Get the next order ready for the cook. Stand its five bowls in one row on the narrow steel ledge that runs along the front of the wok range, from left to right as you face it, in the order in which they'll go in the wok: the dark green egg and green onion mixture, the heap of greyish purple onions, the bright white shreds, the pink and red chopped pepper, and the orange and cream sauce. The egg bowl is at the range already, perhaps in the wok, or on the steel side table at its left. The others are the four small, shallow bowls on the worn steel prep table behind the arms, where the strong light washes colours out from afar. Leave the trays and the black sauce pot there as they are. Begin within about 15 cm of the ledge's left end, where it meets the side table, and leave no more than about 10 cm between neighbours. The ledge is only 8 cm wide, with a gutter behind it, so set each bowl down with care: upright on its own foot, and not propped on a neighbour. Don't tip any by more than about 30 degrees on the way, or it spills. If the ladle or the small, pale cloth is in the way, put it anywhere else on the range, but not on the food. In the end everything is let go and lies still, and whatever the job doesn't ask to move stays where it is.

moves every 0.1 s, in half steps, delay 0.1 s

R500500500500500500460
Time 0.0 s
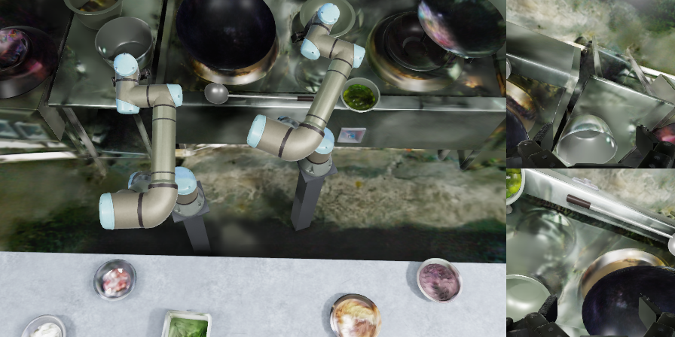C562 R551873600483588544405498468088 L377869543483587547406499467087

R500500500500500500460
R500500500500500500460
R500500500500500500474
R500500500500500500490
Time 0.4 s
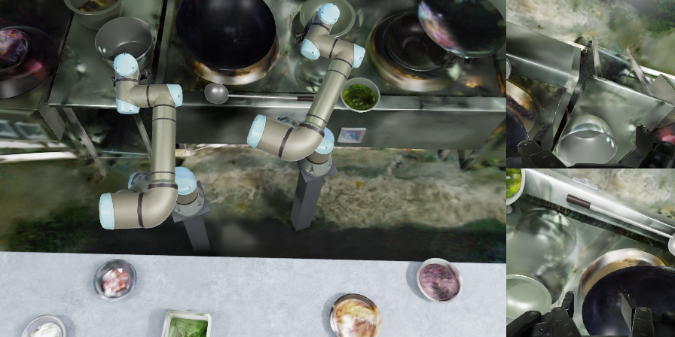C562 R551873600483588544405498468051 L377869543483587547406499467087

hold
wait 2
R510506503498502502500
R538522516493510503500
R583546530489520506500
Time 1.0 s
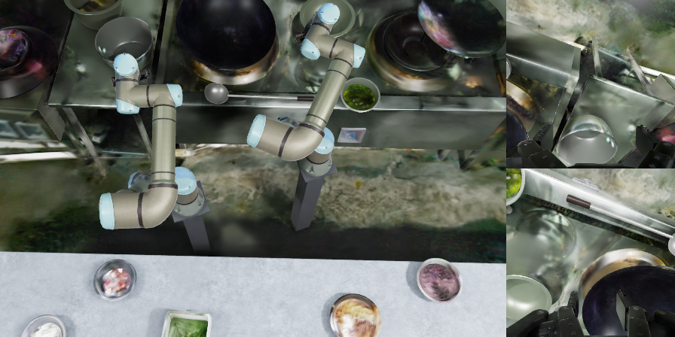C562 R552873601483589543405497469045 L377869543483587547406499467087

R630572539482532512500
R669596534477540517500
R697614518475548523500
R717628495476552527500
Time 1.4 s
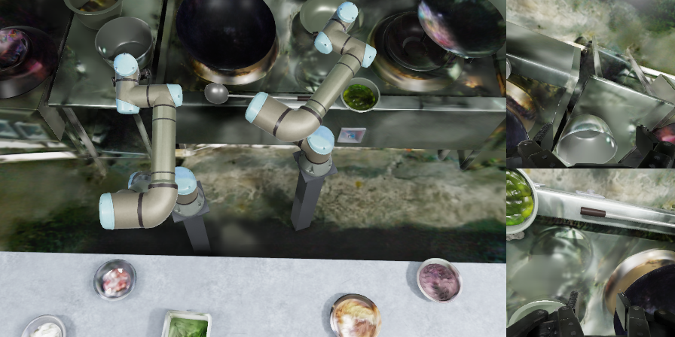C562 R576887607484592536401487490045 L377869543483587547406499467087

R727636466478556529500
R723640437479558533500
R707640410481558536500
R681634391487556536500
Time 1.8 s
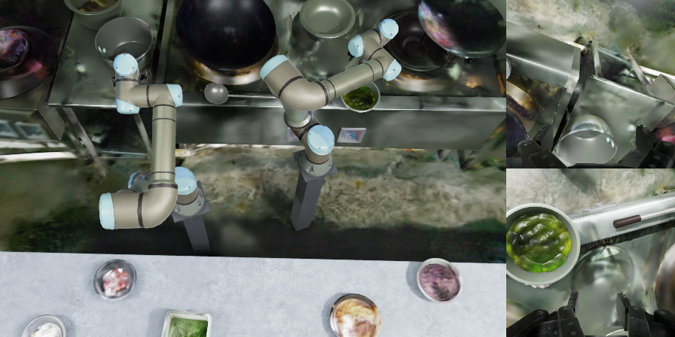C562 R616911600478593529409470527045 L377869543483587547406499467087

R653624380491552533500
R622610382494548529500
R590590396496540526500
R560568418499530520500
